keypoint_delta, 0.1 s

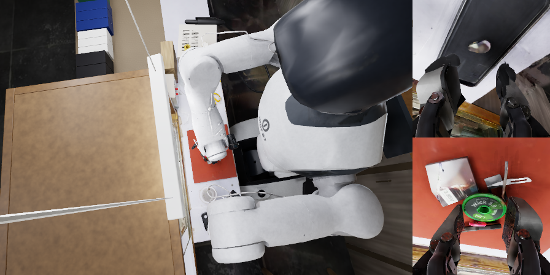R 23 1074 181, -1 100 4, 35 5 -94, 45. L 66 1031 -108, 0 100 0, 77 0 -64, 36. Camera 1094, 0 97 24, 100 0 0

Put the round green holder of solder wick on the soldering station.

R500501501516502459485498543 L500500500496500503503500497
